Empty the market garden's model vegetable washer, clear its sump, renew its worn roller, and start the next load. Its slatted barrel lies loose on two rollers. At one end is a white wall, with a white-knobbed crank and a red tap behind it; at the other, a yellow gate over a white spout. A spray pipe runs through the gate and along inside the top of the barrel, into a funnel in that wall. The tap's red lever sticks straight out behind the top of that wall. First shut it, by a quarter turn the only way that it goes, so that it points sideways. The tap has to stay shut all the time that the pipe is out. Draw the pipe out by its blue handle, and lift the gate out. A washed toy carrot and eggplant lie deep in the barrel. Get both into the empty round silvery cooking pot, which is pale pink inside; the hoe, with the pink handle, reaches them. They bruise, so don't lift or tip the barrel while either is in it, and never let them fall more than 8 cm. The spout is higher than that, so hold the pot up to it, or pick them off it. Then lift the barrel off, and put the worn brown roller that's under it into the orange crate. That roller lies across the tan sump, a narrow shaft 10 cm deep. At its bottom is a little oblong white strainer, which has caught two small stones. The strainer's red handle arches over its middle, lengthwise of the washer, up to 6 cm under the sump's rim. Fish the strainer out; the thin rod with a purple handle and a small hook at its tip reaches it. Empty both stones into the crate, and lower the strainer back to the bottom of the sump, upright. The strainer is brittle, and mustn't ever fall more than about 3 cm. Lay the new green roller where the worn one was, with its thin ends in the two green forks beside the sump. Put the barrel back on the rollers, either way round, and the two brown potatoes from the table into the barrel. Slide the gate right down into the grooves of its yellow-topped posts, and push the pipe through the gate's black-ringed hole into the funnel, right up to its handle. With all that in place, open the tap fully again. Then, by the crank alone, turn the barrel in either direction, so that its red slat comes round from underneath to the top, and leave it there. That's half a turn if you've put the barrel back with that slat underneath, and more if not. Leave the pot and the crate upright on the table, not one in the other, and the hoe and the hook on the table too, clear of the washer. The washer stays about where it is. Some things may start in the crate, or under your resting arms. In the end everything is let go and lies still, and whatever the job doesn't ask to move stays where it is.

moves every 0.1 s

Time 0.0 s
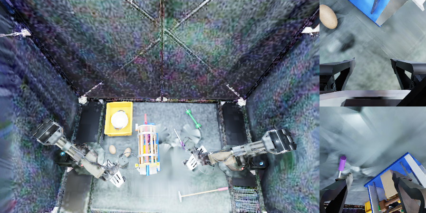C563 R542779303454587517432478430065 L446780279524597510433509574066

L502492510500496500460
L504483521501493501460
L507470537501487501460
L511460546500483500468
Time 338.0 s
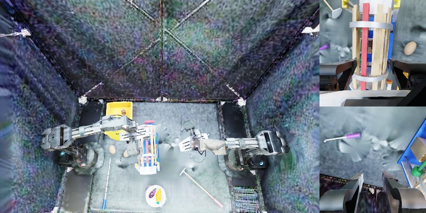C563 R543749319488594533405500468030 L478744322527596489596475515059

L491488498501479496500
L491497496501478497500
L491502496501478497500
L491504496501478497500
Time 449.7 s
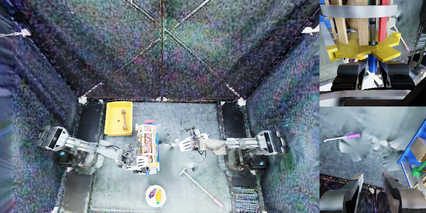C563 R543749319488594533405500468030 L486756280548586485412548496017

L499501505
L499501504
L500500504
L500500504
L500501504
L500500504
L500501504
L500500504
L500500504
L500500504
L500500504
L500500504
L500500504
L500500504
L500500504
L500500500500500500490
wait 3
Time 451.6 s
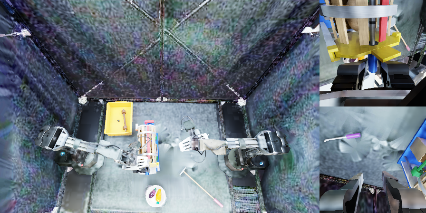C563 R543749319488594533405500468030 L486756280548586484412548496017

L500500501500500500522
L500500501500500500522
L500501501500500500518
L500502498
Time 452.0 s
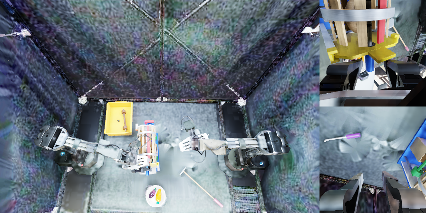C563 R543749319488594533405500468030 L486756281549586485413549497037

L499503497
L499503498
L499503498
L499503498
L499504497
L493493496
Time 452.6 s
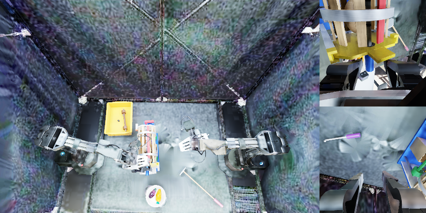C563 R543749319488594533405500468030 L486755281549586485413549497037

L487483497
L481471496
L478463495499499502500
L480461503502499505500
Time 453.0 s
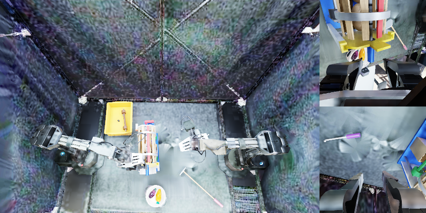C563 R543749319488594533405500468030 L480745283548587486412548497037

L484463513504499508500
L494476526506498511500
L502486535507497512500
L507495537507497512500
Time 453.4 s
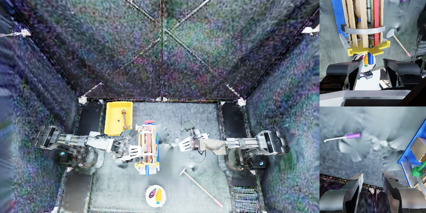C563 R543749319488594533405500468030 L477736292538592494407538498037

L509499537507497512500
L511502537507497512500
L512503538506497512500
L513505538506497512500
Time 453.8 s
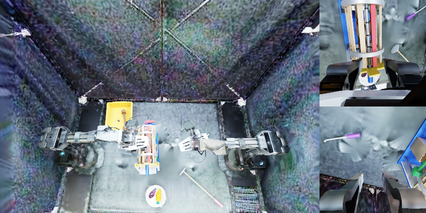C563 R543749319488594533405500468030 L481736306526597504403526498037

L513505539506497511500
L513506538506498511500
L512506538505498511500
L512506538505497511500
